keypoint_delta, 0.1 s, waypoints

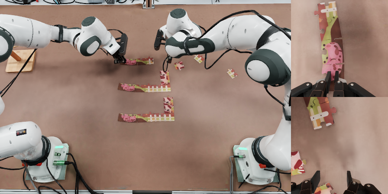R 133 1005 633, 0 100 -1, 22 1 98, 56. L -148 1022 627, 37 93 -4, -9 0 -100, 12. Camera 1038, -1 94 35, 100 2 0

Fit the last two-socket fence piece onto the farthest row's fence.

R599491461491500508512499493 L500504498498500506497500497
